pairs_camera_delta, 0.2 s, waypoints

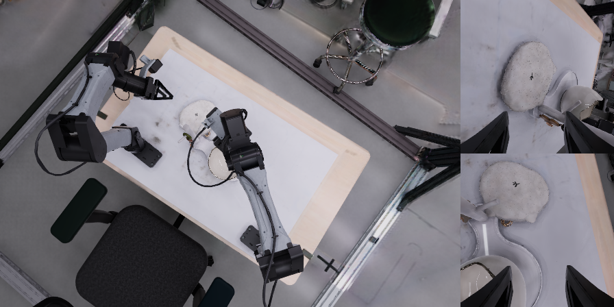R -11 -73 844, -22 -34 91, 70 -71 -10, 49. L -223 -198 907, 74 20 64, 62 17 -76, 51. Camera 1008, 0 -10 -99

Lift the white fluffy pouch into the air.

R: position x=-14 y=-22 z=+35 rotation rx=-5.3 ry=-3.6 rz=-14.7 grip=+1 | L: position x=+6 y=+15 z=+11 rotation rx=-4.3 ry=+6.7 rz=-1.7 grip=-1
